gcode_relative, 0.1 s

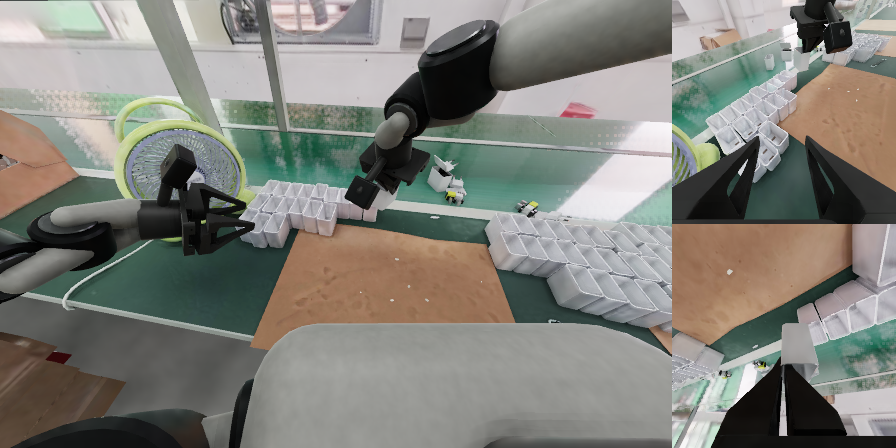R 417 -56 114, 27 -22 -94, 67 74 2, 2. L 335 225 117, 48 -78 -40, -87 -50 -7, 55. Base. Camera 61 60 375, 70 0 -71, 0 -100 0

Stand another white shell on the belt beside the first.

T1 G91 G1 X9.9 Y-9.2 Z-1.7 A0.1 B0.0 C-3.8 S0.0
T2 G91 G1 X0.0 Y0.0 Z0.0 A0.0 B0.0 C0.0 S56.4
